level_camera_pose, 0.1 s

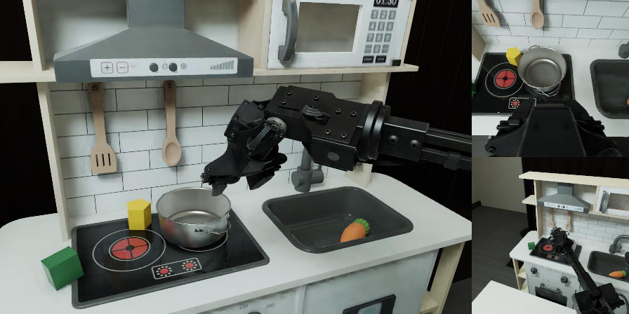R 8 207 418, -24 74 63, 92 -3 38, 40. Camera 353, 2 38 92, 100 -4 0
R502552354476574563592497538040

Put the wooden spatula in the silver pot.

R494551358473566570592498538040
